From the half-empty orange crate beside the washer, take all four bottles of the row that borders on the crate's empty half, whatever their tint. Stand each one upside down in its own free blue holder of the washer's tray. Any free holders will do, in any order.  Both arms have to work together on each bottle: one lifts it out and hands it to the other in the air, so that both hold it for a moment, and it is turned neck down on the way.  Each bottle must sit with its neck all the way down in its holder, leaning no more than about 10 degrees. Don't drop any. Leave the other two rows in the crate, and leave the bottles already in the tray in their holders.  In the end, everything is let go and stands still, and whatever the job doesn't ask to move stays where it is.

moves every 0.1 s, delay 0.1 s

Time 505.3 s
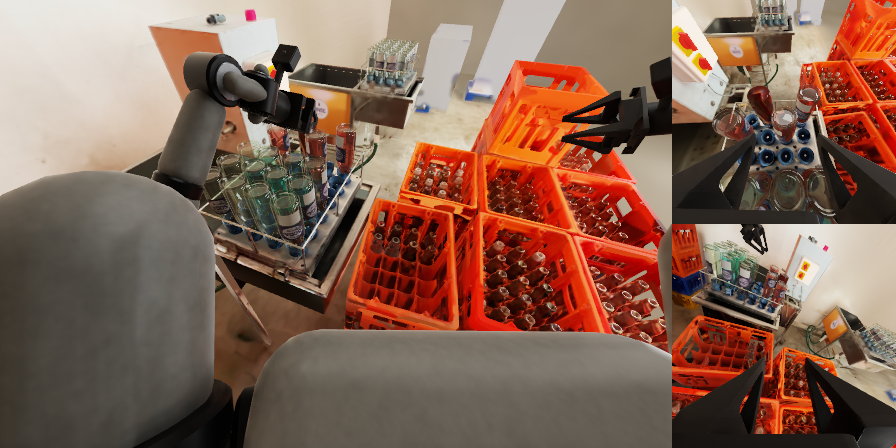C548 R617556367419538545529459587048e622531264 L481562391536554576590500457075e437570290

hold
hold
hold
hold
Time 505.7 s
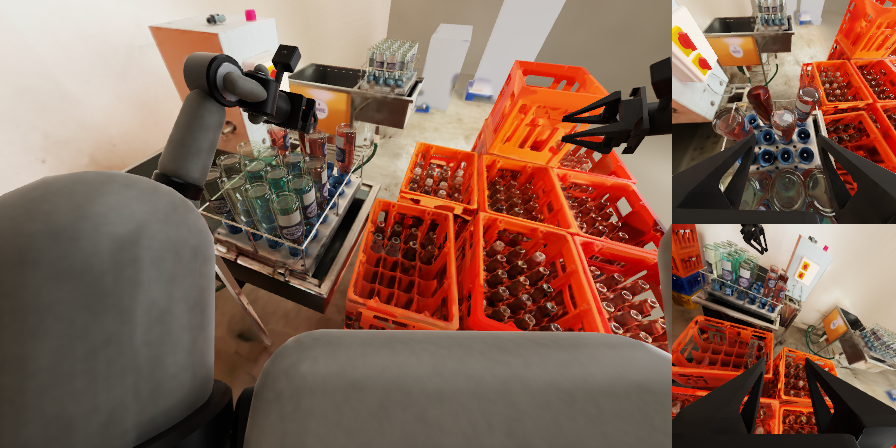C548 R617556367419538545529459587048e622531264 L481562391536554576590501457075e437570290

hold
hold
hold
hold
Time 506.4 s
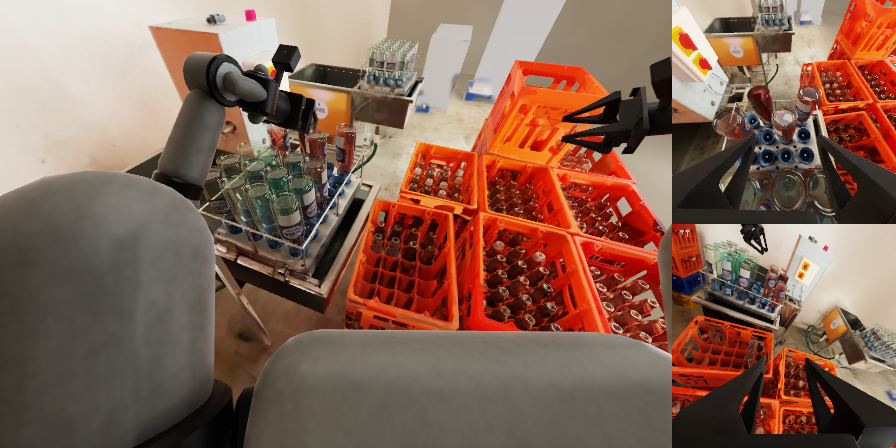C548 R617556367419538545529459587048e622531264 L481562391536554576590501457075e437570290

done
